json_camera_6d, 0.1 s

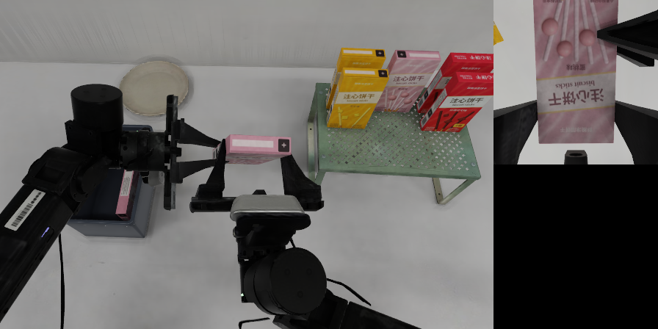R 10 -21 481, -6 -94 34, -97 -2 -23, 79. L -38 -17 544, 98 3 22, -1 100 -8, 17. Camera 784, -1 -48 -88
{"right": {"position": [0.010, -0.021, 0.481], "rotation": [-0.227, 0.341, 0.912, -0.972, -0.024, -0.233], "gripper": 0.079}, "left": {"position": [-0.038, -0.017, 0.544], "rotation": [0.219, -0.080, -0.972, -0.009, 0.996, -0.084], "gripper": 0.017}}

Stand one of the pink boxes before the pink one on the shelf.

{"right": {"position": [0.010, -0.020, 0.481], "rotation": [-0.228, 0.341, 0.912, -0.972, -0.024, -0.234], "gripper": 0.066}, "left": {"position": [-0.038, -0.017, 0.544], "rotation": [0.221, -0.080, -0.972, -0.009, 0.996, -0.084], "gripper": 0.010}}
